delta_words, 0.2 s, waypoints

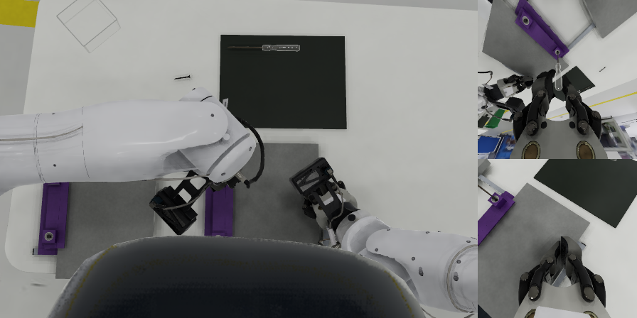R 132 1019 140, -42 66 62, 82 -1 57, 0. L -37 885 146, 0 100 0, -70 0 71, 12. Camera 1062, 0 98 18, 100 0 0

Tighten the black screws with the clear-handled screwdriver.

R down 2 near 3 tipnear 1 L down 2 near 2 cw 6 close 7
